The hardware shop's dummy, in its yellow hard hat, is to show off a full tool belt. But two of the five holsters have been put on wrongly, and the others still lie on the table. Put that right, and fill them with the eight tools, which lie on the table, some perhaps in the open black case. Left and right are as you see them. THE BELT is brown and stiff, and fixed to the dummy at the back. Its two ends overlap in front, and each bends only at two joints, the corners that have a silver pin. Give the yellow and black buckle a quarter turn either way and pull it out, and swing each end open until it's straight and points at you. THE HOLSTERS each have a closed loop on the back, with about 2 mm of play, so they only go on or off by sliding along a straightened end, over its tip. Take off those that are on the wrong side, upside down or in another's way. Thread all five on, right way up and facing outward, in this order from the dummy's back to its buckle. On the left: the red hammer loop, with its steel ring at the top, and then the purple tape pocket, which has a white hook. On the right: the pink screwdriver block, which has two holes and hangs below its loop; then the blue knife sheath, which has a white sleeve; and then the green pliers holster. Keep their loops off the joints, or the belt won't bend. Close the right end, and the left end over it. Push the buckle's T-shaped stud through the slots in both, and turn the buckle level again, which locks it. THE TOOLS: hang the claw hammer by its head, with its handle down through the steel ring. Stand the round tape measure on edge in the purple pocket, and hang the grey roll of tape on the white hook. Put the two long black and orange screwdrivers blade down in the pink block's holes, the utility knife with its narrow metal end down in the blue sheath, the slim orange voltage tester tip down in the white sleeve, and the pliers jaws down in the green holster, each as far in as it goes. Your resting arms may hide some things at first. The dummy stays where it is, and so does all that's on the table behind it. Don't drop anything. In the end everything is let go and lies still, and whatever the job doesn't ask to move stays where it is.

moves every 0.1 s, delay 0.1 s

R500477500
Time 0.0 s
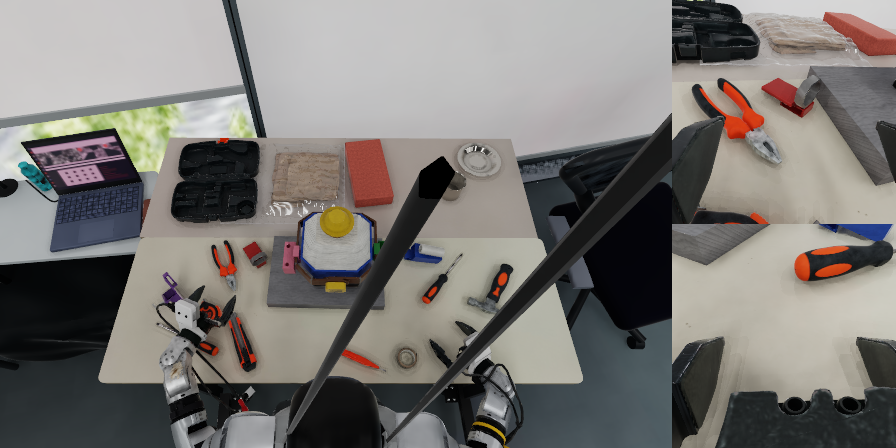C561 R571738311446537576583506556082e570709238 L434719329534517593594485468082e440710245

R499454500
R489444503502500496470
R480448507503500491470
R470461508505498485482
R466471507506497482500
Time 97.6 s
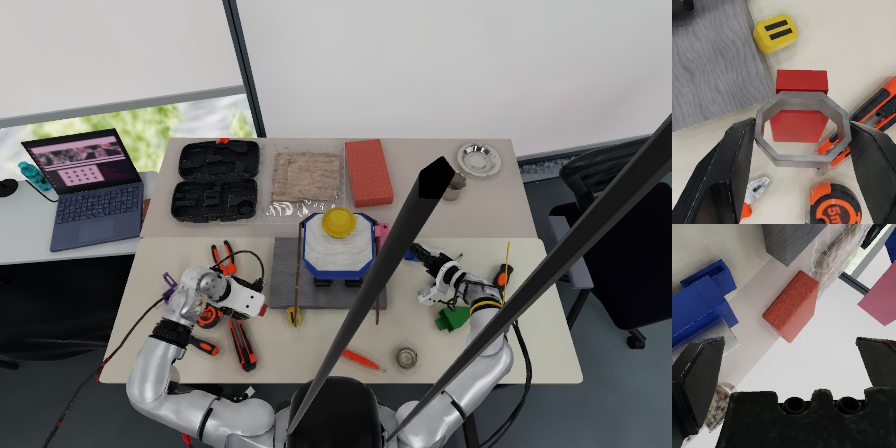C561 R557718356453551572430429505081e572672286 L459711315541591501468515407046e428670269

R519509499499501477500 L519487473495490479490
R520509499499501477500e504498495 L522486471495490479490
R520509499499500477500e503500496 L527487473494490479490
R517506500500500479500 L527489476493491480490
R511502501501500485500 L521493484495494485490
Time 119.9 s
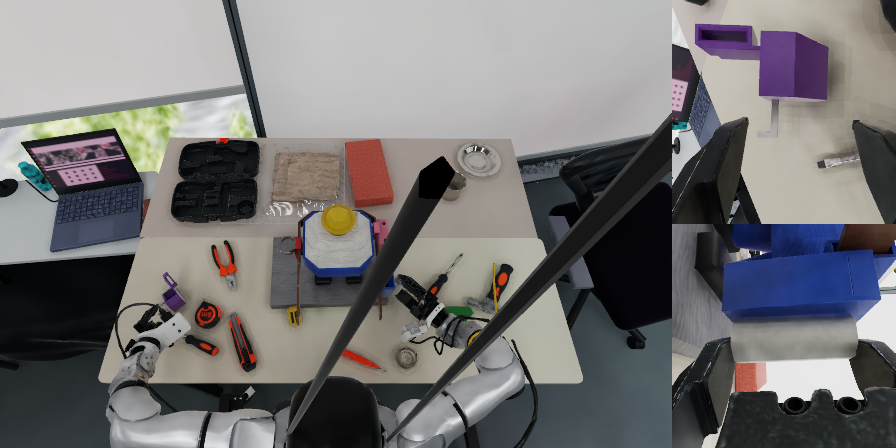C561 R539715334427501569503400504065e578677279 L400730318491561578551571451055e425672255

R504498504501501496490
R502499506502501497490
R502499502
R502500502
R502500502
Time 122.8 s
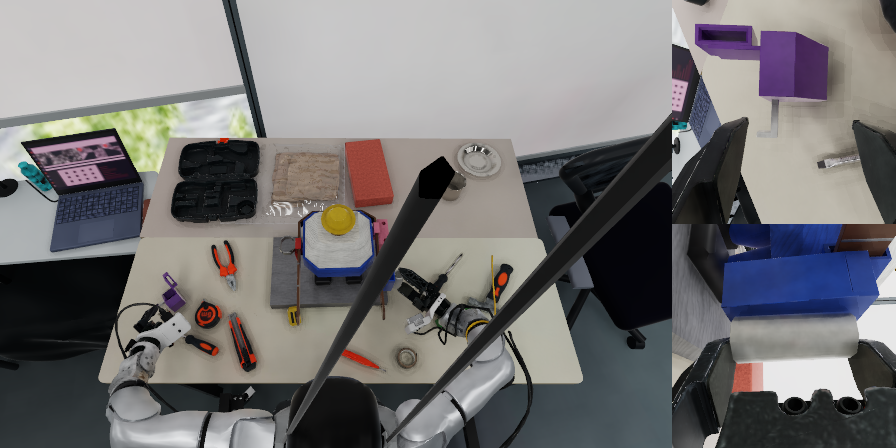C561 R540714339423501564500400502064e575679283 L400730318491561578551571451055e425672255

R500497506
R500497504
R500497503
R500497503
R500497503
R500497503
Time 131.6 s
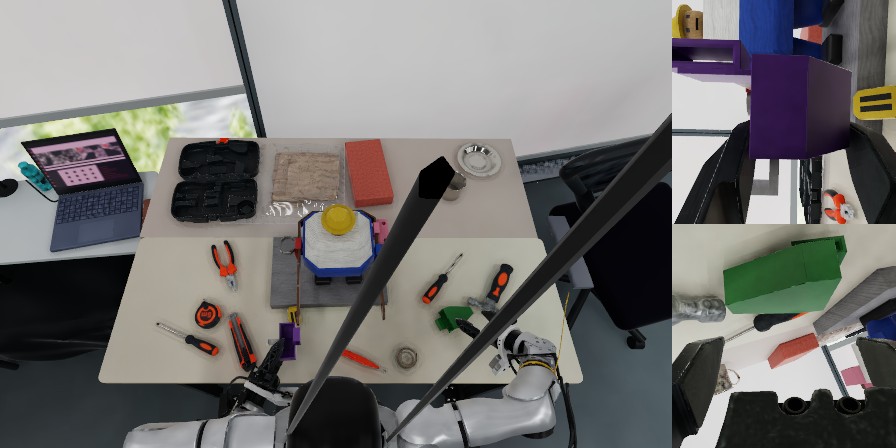C561 R585726318453563562412468466082e583668264 L476716299542502591499600498042e426686248

R502512491498496491500
R501509493498498494500
R501507494497499497500
R500506495497499498500
R500507494497499498500
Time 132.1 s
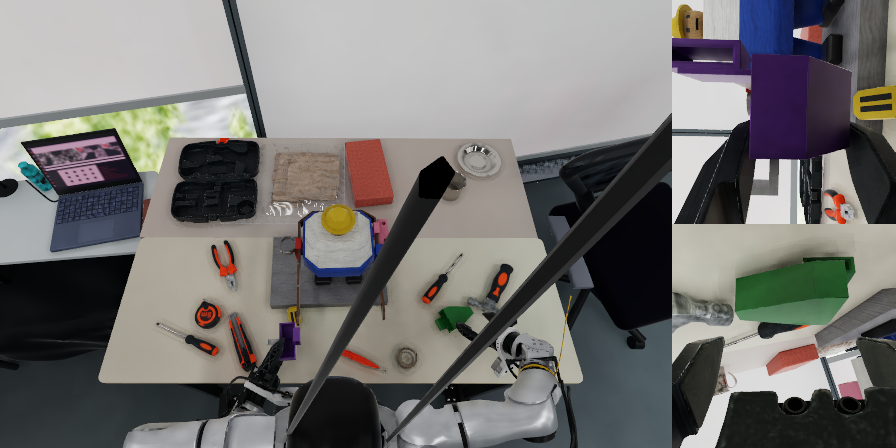C561 R586728317457567561410475464082e583667263 L476716299542502591499600498042e426686248

R500507495498499498500
R500505496
R500503498
hold
hold
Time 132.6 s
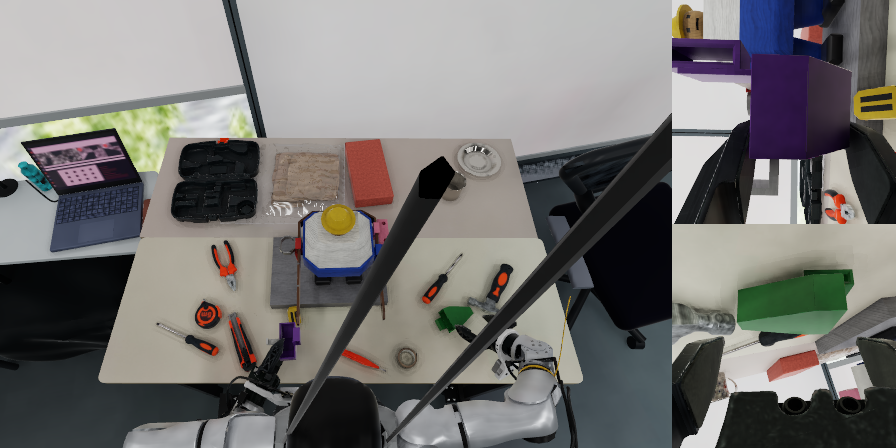C561 R586729315458568560410476463082e583667263 L476716299542502591499600498042e426686248

hold
hold
L500500504
L501500508501501500490
L500501512
L499503513
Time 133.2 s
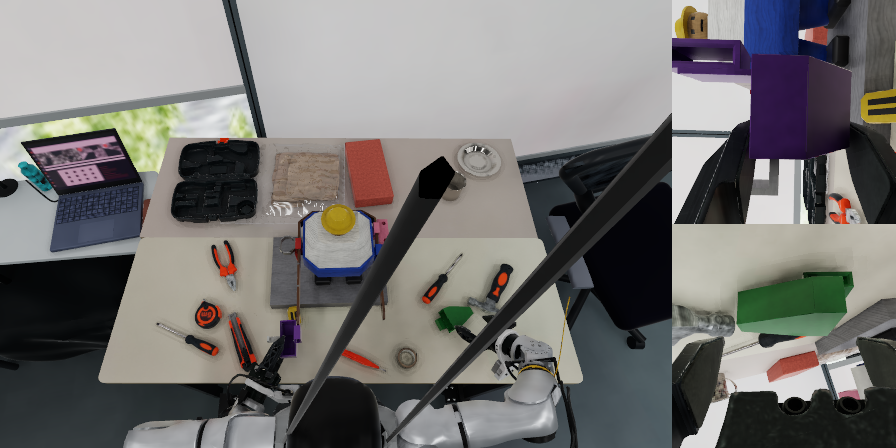C561 R586730315458568559410476463082e583667263 L477715300543500590500600500042e426686249

L498503509
L498503508
L498503509
L498502510
L498502509
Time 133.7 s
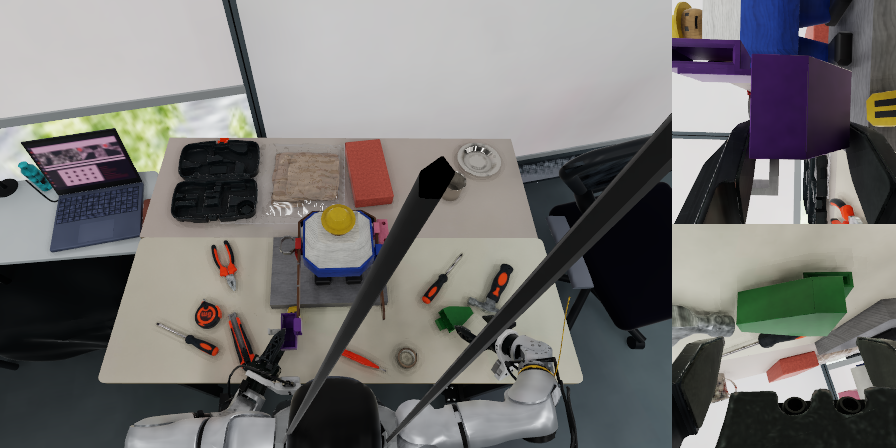C561 R586730315458568559410476463082e583667263 L477716304543500590500600500042e426686251

L498501510
L498500511
L498500508
L498500505
L498500503
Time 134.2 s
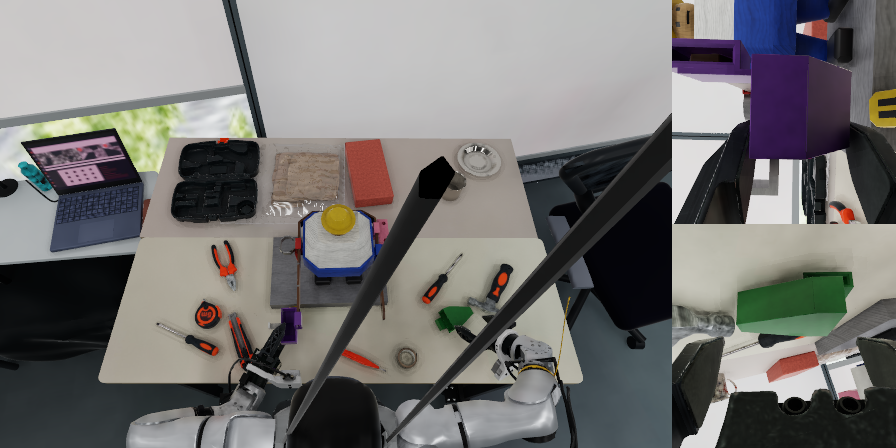C561 R586730315458568559410476463082e583667263 L477716307543501590500600499042e426687252

L498500502
L498500502
L498500502
L499500502
hold
hold
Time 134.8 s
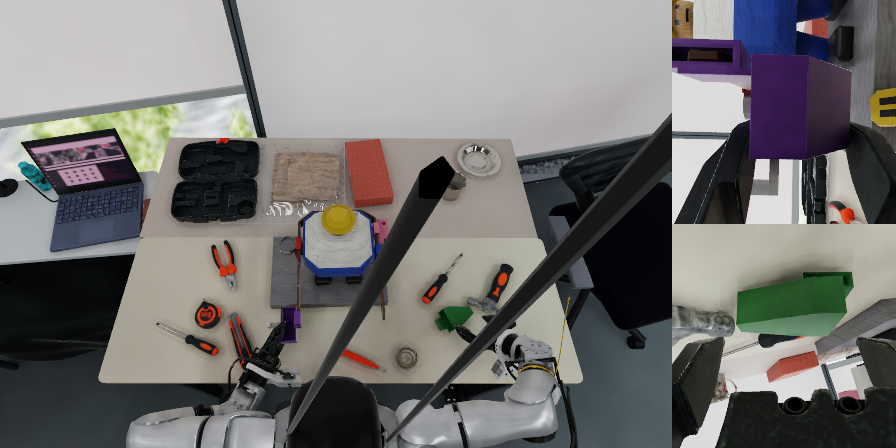C561 R586730315458568559410476463082e583667263 L476716308543501590500600499042e426687252

hold
L499499507
L499499514
L500499520
L499499522
L499499523
L499499523
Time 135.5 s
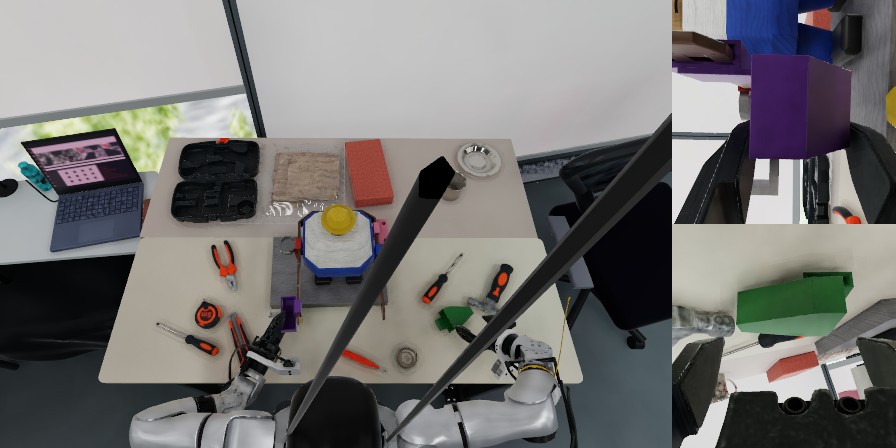C561 R586730315458568559410476463082e583667263 L476716315543501590499600499042e427687255

L499499524
L499499525
L499499523
L499498520
L498499517
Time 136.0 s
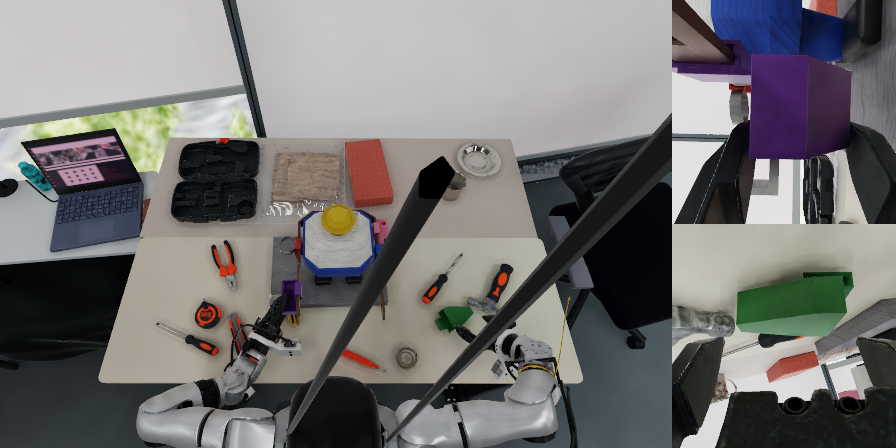C561 R586730315458568559410476463082e583667263 L476716325543501590500600499042e428689259

L499499511
L499498510
L499498509
L499497511
L499498511
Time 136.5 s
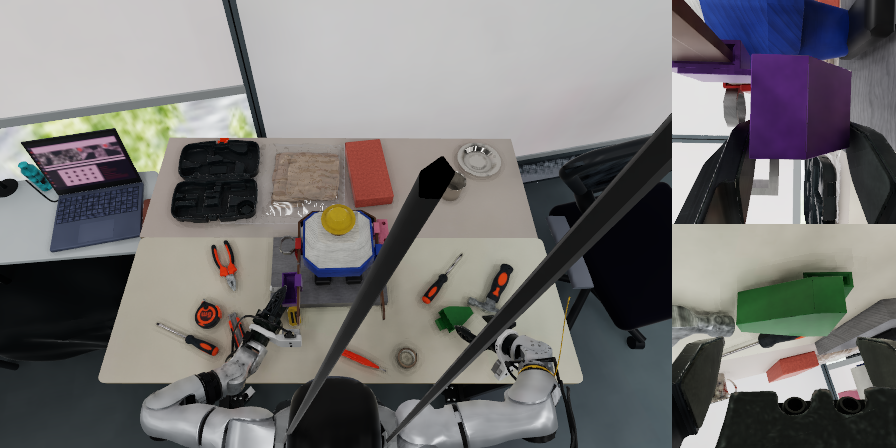C561 R586730315458568559410476463082e583667263 L475716329543501590499600499042e428690262

L499497511
L499497509
L499497506
L499497504
L499497503
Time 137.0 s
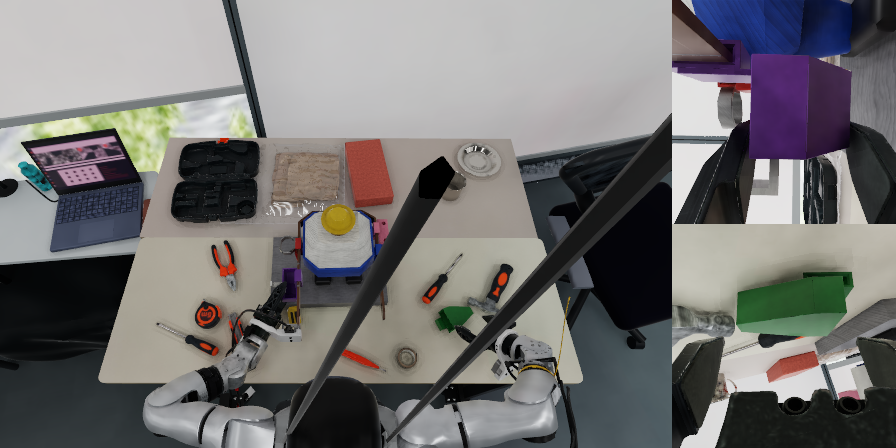C561 R586730315458568559410476463082e583667263 L475716332543502590499600498042e429690263

L500496503
L500496503
L500497502
L499498502
L500498501
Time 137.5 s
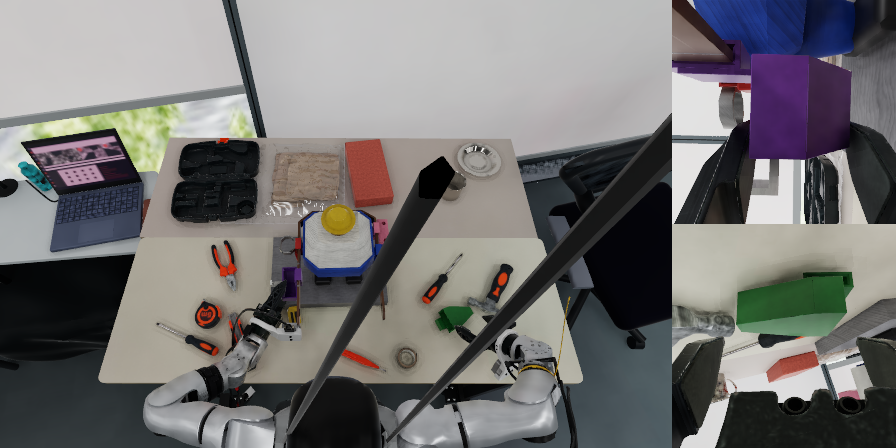C561 R586730315458568559410476463082e583668263 L475716332543502590499600499042e429690263

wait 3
R494509509
R490517516
R490519519500500500500
R496513517
R497510514
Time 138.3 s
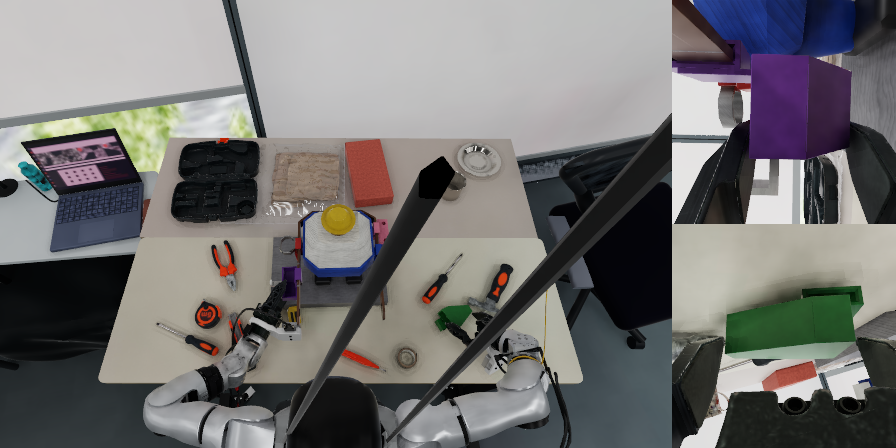C561 R581736319456570557411475462082e582671268 L475716332543502590500600498042e429690263

R500504510
R501500507
R502497505
R501497503
R502497503
